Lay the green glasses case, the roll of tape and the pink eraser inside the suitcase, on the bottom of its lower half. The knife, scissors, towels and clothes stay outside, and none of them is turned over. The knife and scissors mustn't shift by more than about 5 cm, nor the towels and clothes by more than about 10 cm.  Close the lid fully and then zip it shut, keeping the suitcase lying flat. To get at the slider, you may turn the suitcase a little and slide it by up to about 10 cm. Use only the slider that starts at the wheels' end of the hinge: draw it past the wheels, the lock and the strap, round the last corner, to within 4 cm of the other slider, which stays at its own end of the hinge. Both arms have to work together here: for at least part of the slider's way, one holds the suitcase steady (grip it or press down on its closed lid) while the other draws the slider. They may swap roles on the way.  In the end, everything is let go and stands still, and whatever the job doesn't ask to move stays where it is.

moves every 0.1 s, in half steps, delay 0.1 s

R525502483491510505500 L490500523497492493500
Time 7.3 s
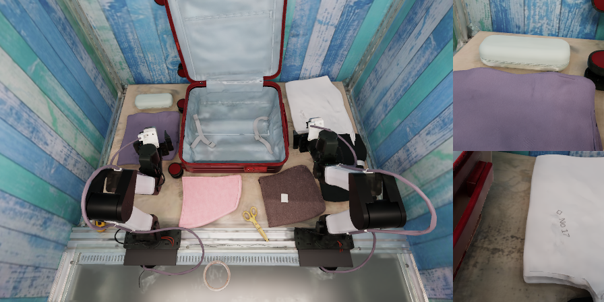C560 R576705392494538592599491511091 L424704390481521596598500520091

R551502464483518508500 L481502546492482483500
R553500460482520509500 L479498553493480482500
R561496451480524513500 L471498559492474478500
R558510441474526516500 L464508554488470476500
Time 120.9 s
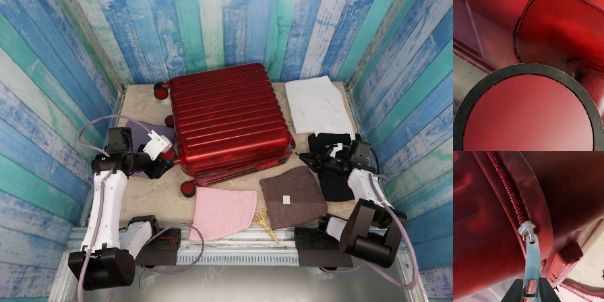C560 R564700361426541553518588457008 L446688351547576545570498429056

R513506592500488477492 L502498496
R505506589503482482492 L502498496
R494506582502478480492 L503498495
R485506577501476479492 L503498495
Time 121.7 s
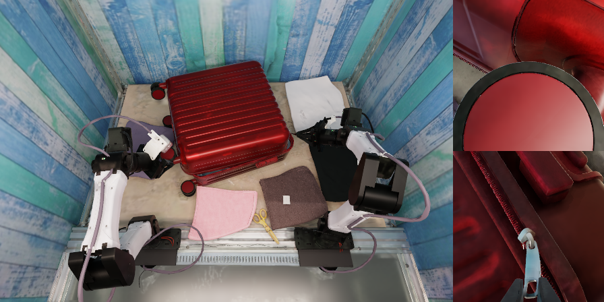C560 R565699384427552544535584459008 L446688351547576545571498430055

R487508582525518464492 L503498495
R489510578523520468492 L503498495
R491510572521520472492 L503498495
R492512557518516481492 L503498495
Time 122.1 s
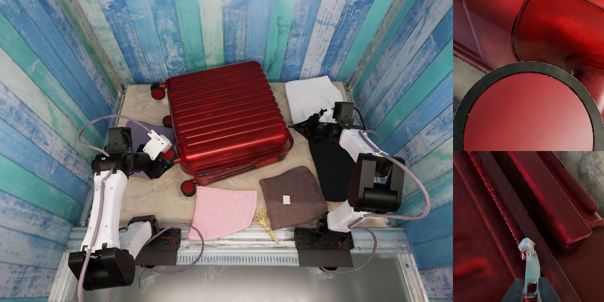C560 R563699392437557553544582465008 L446688351547576545571499429055

R493512552517514483492 L503498495
R493512549516514485492 L503498495
R495512548515514483492 L503498495
R495512548515514483492 L503498495
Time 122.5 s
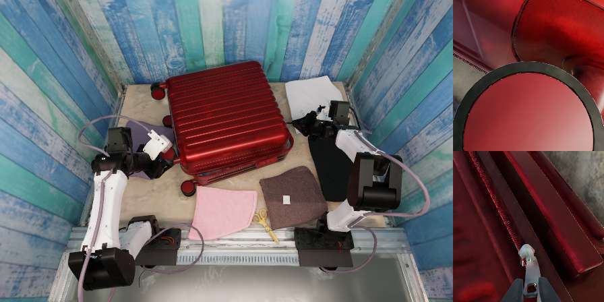C560 R562699397441556559547583469008 L446688351547576545571499429055

R496512547513514484492 L503498495
R496514547514514486492 L503498495
R495512545514516486492 L503498495
R497514538512514486492 L503498495
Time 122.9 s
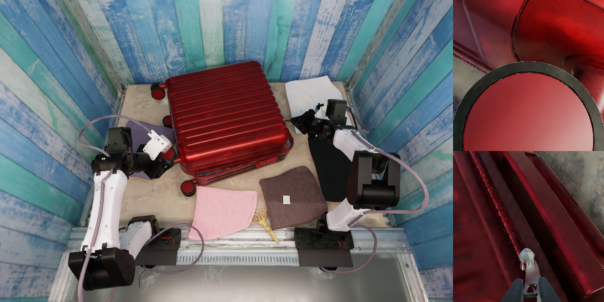C560 R562699400443554562548583472008 L446688351547576545571499429055

R498514532508514488492 L503498495
R500514528507512489492 L503498495
R499514527505512491492 L503498495
R500514526504512489492 L503498495
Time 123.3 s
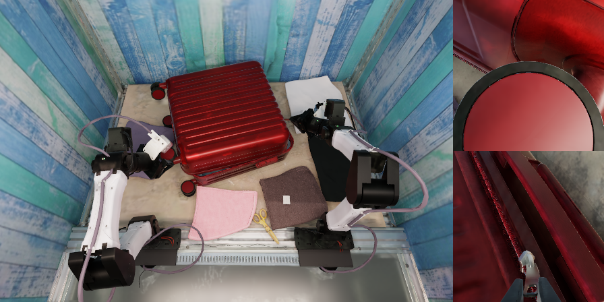C560 R561699401444553564549583473008 L446688351547576545571499429055

R500514526504512489492 L503498495
R502514522502512490492 L503498495
R501514517501510492492 L503498495
R503514516501510492492 L503498495
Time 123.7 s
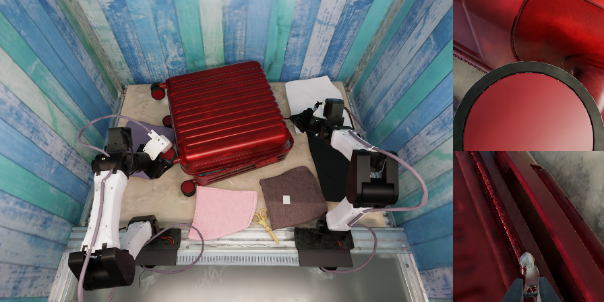C560 R561699402446553565550583474008 L446688351547576545571499429055

R503514516499510493492 L503498495
R496514527496506495492 L502498496
R491512533489500499492 L502498496
R486512547490496498492 L503498495
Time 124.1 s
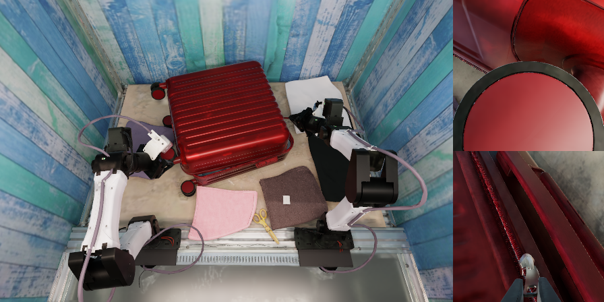C560 R561699404446552566550583476008 L446688351547576545570499429055

R484512554492492496492 L503498495
R484514554496490498492 L503498495
R484514554500490500492 L503498495
R485516555504490505492 L502498496
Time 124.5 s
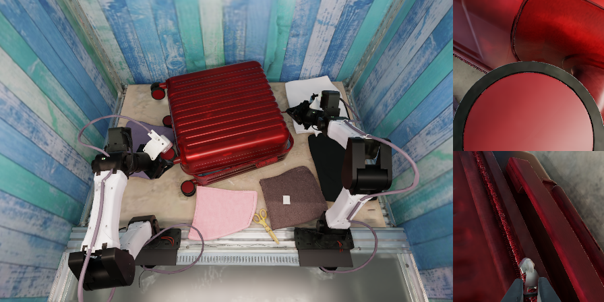C560 R559699412442551563552583480008 L446688351547576545570499429055

R484518557508492509492 L502498496
R484518559512498506492 L503498495
R482516561514504502492 L503498495
R480516562513506500492 L502498496
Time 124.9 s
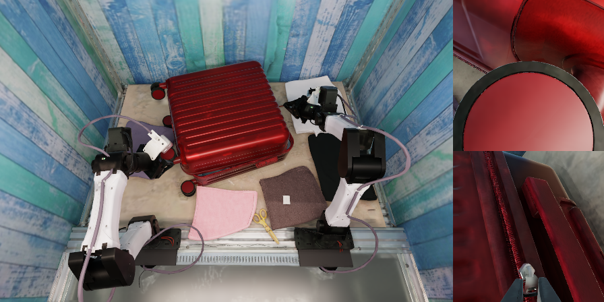C560 R557700420437544564549587489008 L446688351547576545570499429055

R480516568512506496492 L503498495
R480516570509506495492 L503498495
R480516570509504495492 L503498495
R479516566506506495492 L503498495
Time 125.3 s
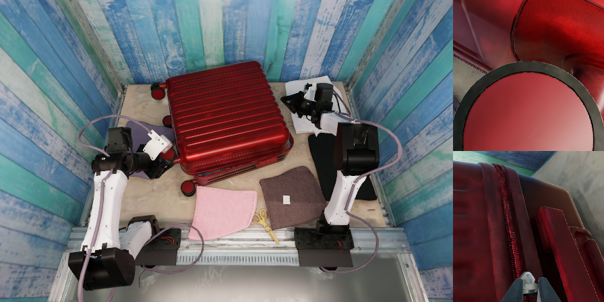C560 R555700429436537567548588497008 L446688351547576545570499429055

R481518559505506496492 L503498495
R483518549502506496492 L503498495
R488518536499506496492 L503498495
R489520532497508497492 L503498495
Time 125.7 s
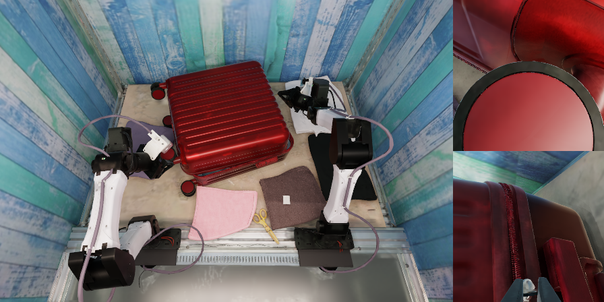C560 R553700436435533568548588503008 L446688351547576545570499429055

R489520532497508497492 L503498495
R489520534497508497492 L503498495
R489520534497510497492 L503498495
R488520533497510497492 L503498495
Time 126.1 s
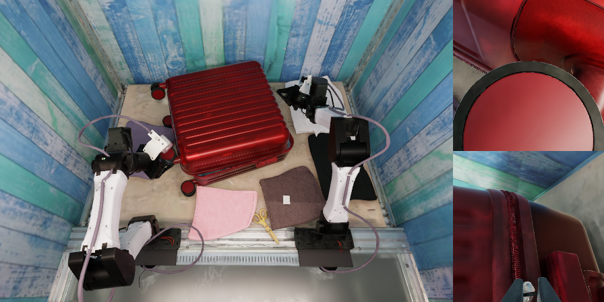C560 R552700439434532569548588506008 L446688351547576545570500429055

R491520533497510497492 L503498495
R490520529497510497492 L503498495
R493520523495510497492 L503498495
R494520518495510497492 L503498495
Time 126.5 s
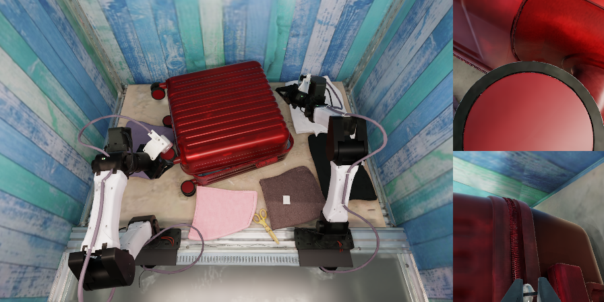C560 R552700441434530569548588507008 L446688351547576545570500429055

R494520518495510497492 L503498495
R494522518495510497492 L503498495
R494520518495510497492 L503498495
R494520515495510497492 L503498495
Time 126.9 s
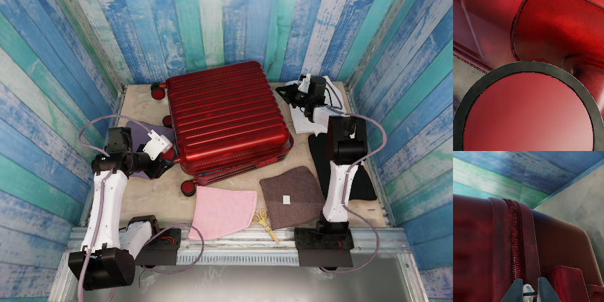C560 R551700441434529569547588508008 L446688351547576545570500429055

R494520512492510496492 L503498495
R494520512492510496492 L503498495
R499520508492512496492 L500500503500500500490
R503520503492512496492 L495504509
R506522498492514496492 L490502516502502499490
R509522492492516496492 L486502521
R516524487492520496492 L483502527
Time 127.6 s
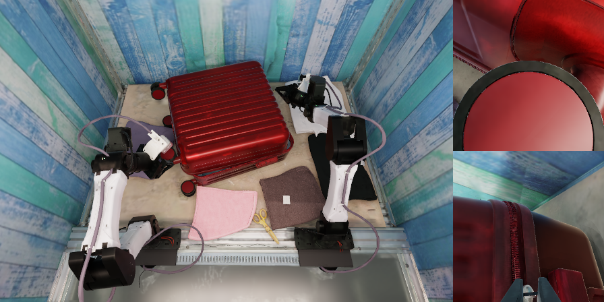C560 R551700442434529570547588508008 L446688351548576545570499428055

R519522482491520495492 L479498532
R524524476488522494492 L473498537507500505490
R527524470486522496492 L471498544507500505490
R531524468485522497492 L468496549508500507490
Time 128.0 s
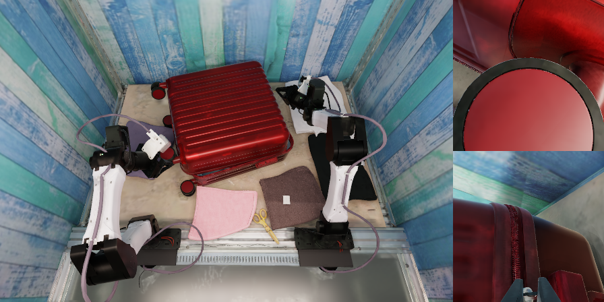C560 R552700441438527574547588508008 L445688351551575542567496426055

R531524468485522497492 L464496554509498508490
R531526465483522495492 L462496559511498507490
R532526464483522495492 L461498563512496508490
R532524464483522495492 L459500564512496508490
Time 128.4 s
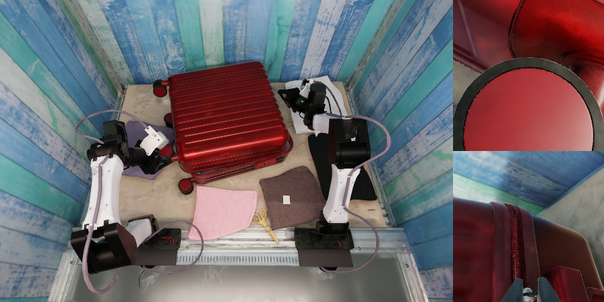C560 R554700438443527578548588505008 L444688354553576538564493423055

R532524464485522497492 L456500566512494508490
R531526462485522497492 L454500570512492508490
R530526461483522498492 L452500572510492510490
R529524459483522498492 L452500574510490510490
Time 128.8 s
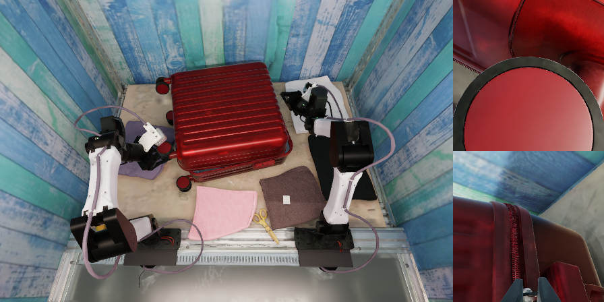C560 R557700434448527581548587502008 L442688357556575535560493420055

R529524459483522498492 L449500577512490511490
R527524457483520498492 L449500577512490511490
R526524456483520498492 L446500579512492511490
R525524454483520498492 L444500581510494510490
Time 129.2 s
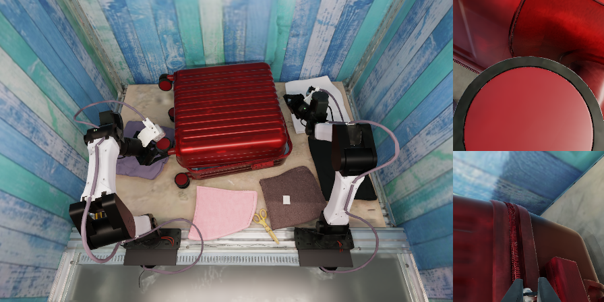C560 R560700431455527585549587498008 L441688361558575533556493417055

R524524453484520500492 L444500581510494510490
R521524452484520500492 L447500578510494510490
R518524452484518500492 L448500575509494511490
R517524451484518500492 L448500575509494511490
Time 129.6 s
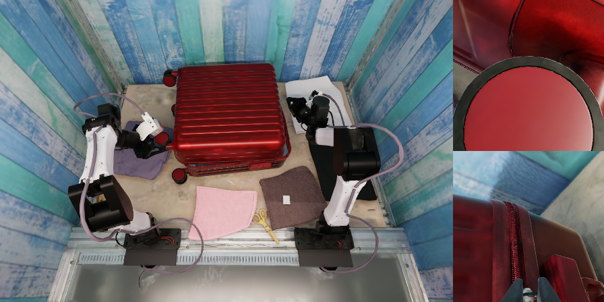C560 R562700427462527589549587494008 L438688367561574529549494413055

R517524451483518501492 L448500575509494511490
R515522449483518501492 L449502574508494509490
R514522450483516501492 L451502573508494509490
R511522450484516503492 L452502572506494508490
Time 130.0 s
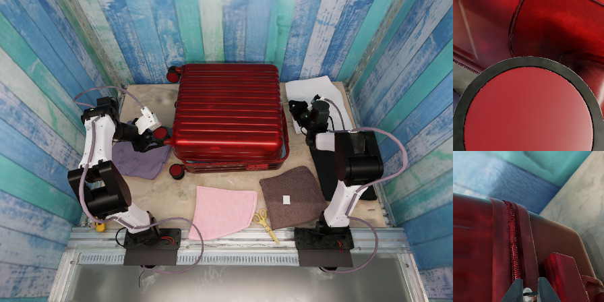C560 R564700423469528591549587490008 L436688373562574526543495410055

R510524448484516503492 L451504570506494508490
R510522448484516503492 L453502569503494507490
R508522450486516501492 L454502568503494507490
R508522450486514501492 L457504565503494507490
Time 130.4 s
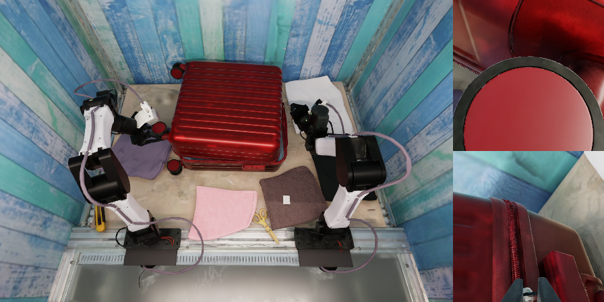C560 R566699419476528593548587486008 L435688379564574522536497407055

R508522450487514503492 L458504562502494506490
R507522451487514503492 L459504561502494506490
R507522451487514503492 L459504561501494507490
R506520454486514501492 L461506557499494506490
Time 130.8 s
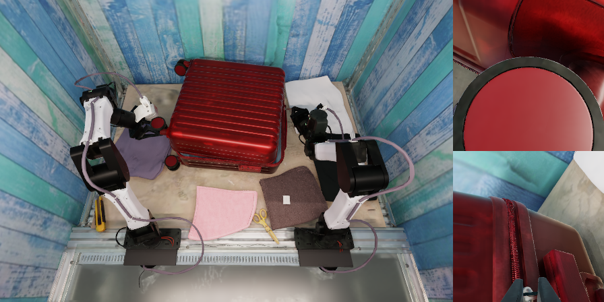C560 R566700414482528594546587483008 L433688384565574519529498404055

R506520454486512501492 L463504556499494506490
R508520455486512501492 L464506554499494506490
R509520454487512500492 L467506552499494506490
R509520457488512502492 L468506549499492506490
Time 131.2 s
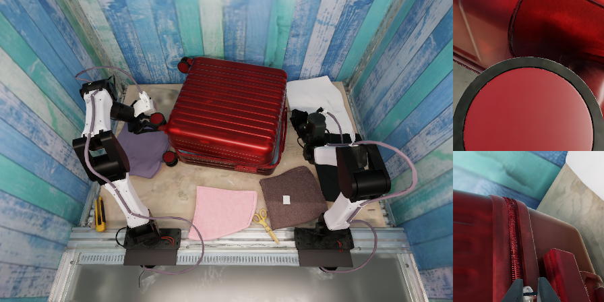C560 R567699411487529595545587480008 L431688389566574515523499403055

R510520458488512502492 L471506547499492506490
R510520464488510502492 L473506540498490507490
R510520464487510500492 L473506537497490505490
R510520464487510500492 L474508538497490505490
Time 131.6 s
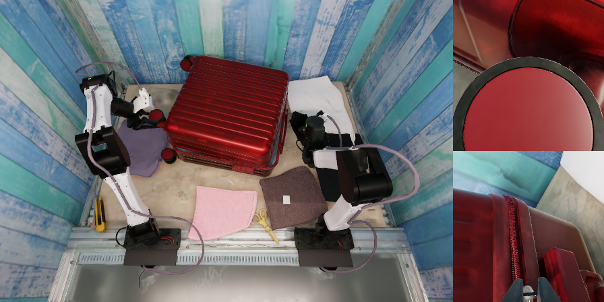C560 R567700408490529595544587478008 L430688393566574513519500402055

R511520466487510500492 L476508534497488505490
R511520466487510500492 L475508533497488505490
R512520464487510500492 L476508534497490505490
R512520467488510502492 L477508532497488505490
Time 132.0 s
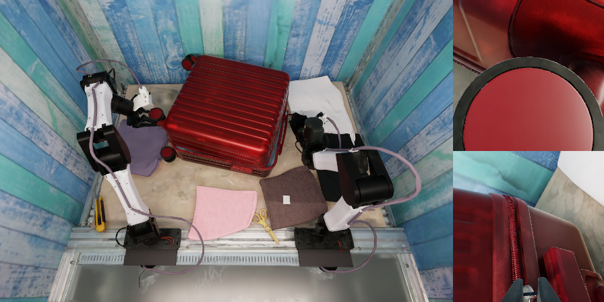C560 R566700407493529595544587477008 L430688395567574511516501401055

R513520472490508500492 L477508526495486507490
R511518476490506500492 L478508518492484506490
R511518476490506500492 L478508518492484506490
R511518476489506499492 L478508518492484506490
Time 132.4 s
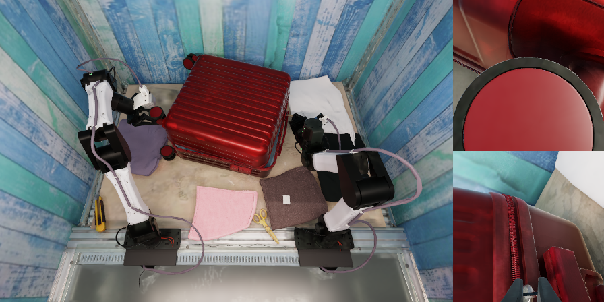C560 R566700406494529595543587476008 L430688397567573511514502401055

R511518476489506499492 L478508518492484506490
R511518478489506499492 L478508515492484506490
R512518486490504500492 L479508512491484505490
R511518491492504499492 L480508511493484503490
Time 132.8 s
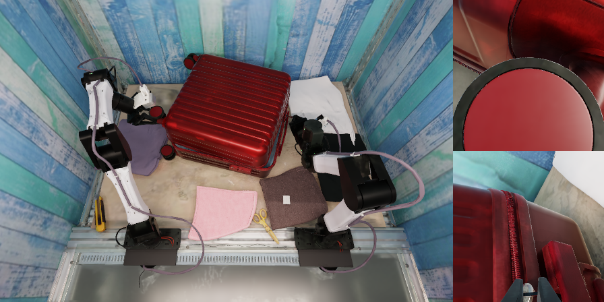C560 R566700404494530595543587475008 L430688397567574511513502401055

R511518494493504498492 L483506511493484503490
R511518494493504498492 L485506510493484503490
R511518494493504498492 L486506508491484502490
R509510511490502500492 L489504506497492500490
R506502526488500502492 L494502502502500499490
R511502545488492502492 L497500503504502499490
